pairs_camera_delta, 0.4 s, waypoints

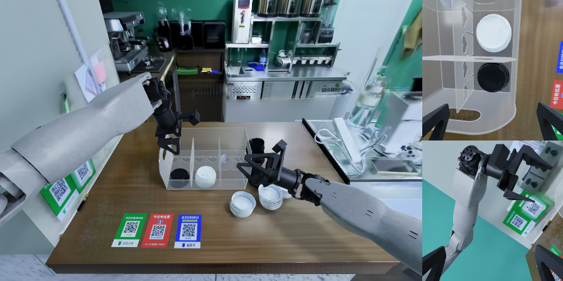R 96 63 597, -93 -36 0, -14 37 92, 89. L -116 8 716, 24 71 66, 2 68 -74, 89. Base. Camera 635, 0 -81 -58

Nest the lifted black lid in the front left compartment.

done
